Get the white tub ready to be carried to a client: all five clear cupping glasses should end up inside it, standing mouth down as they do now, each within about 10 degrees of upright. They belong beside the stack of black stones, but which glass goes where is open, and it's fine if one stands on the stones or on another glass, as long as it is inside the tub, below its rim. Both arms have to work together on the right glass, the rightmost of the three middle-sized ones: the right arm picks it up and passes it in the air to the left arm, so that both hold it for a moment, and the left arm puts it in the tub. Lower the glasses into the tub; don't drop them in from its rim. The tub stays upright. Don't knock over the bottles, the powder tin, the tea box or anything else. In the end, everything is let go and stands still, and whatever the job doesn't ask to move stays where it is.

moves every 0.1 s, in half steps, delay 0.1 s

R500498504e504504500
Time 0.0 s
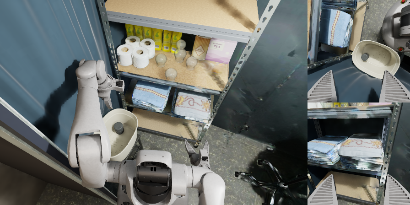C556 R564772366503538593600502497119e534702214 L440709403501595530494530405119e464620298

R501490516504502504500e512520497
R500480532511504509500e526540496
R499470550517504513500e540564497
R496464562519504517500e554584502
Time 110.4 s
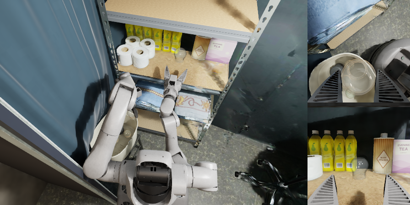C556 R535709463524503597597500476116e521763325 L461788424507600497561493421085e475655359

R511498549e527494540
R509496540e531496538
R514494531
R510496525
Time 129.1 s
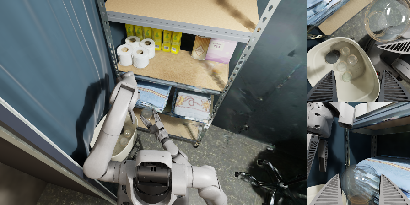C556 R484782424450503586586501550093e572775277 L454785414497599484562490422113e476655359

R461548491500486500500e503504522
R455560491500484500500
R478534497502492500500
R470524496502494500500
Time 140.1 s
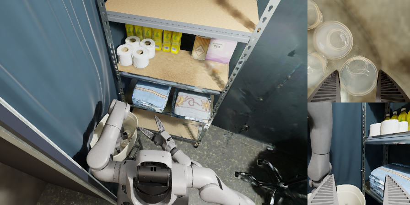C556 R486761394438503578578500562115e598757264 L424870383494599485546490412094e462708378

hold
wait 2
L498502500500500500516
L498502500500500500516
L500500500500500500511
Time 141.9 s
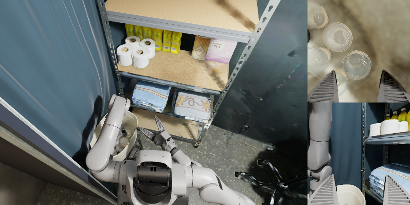C556 R486761394438503578578501562115e598757264 L423858382494599485547490412108e463697378

L504498504
L504500502
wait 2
L505490512e502492500
L517462543500498502500e510468495
L531424578500496504500e521440489
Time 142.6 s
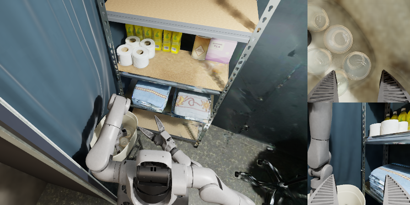C556 R486761394438503578578501562115e598757264 L425856384494599485546489412108e464694378

L547384609502492506500e531418478
L564350618504488506500e536402468
L578328613504484504500e539398457
L588322594504482500500e537404451
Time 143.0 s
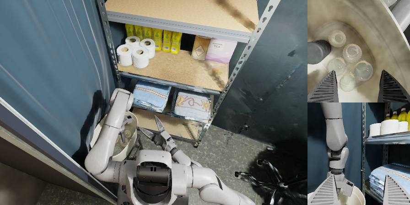C556 R486761394438503578578501562115e598757264 L436832401493598483552489415108e470679373

L589332572504482498500e533418452
L577362549504486496500e525436456
L550410529504490498500e516460471
L521460513e507482485
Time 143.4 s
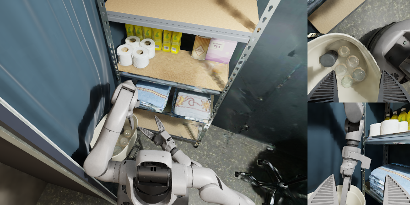C556 R486761394438503578578501562115e598757264 L452804413496599484560489421108e476665365

L506490504
hold
hold
hold
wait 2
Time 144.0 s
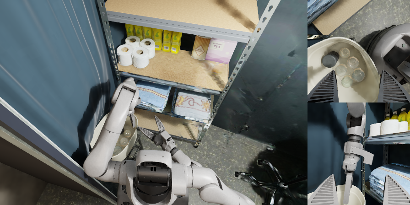C556 R486761394438503578578501562115e598757264 L454800414497599485561490422108e476663364

hold
hold
hold
hold
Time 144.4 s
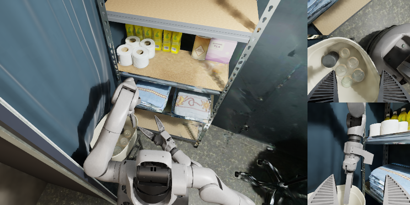C556 R486761394438503578578501562115e598757264 L454800414497599485562490422108e476663364

hold
hold
hold
hold
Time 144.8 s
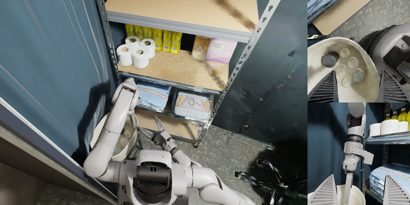C556 R486761394438503578578501562115e598757264 L454800414497599485562490422108e476663364

hold
hold
hold
hold
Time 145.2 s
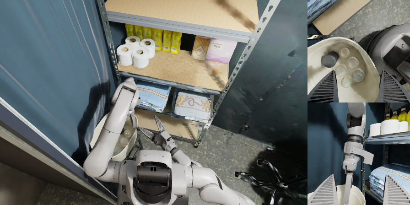C556 R486761394438503578578501562115e598757264 L454801414497599485562490422109e476663364

done
